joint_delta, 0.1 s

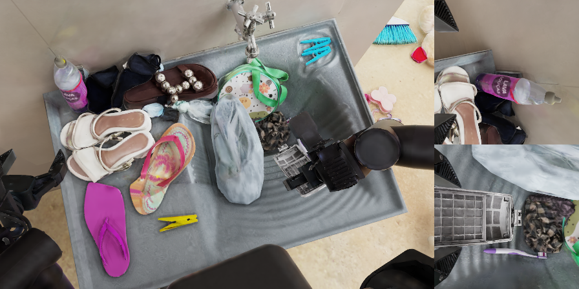R joints 67 -106 -37 -131 -127 32 -47, 274 -269 18, 10 2 -99, 22 -98 1, 80. L joints -2 10 16 -136 -29 73 -61, 481 322 149, 78 -24 -58, -29 -96 1, 103. Camera 152 -2 1010, 26 -7 -96, -28 -96 0

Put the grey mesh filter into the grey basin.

R550392488598443466532469
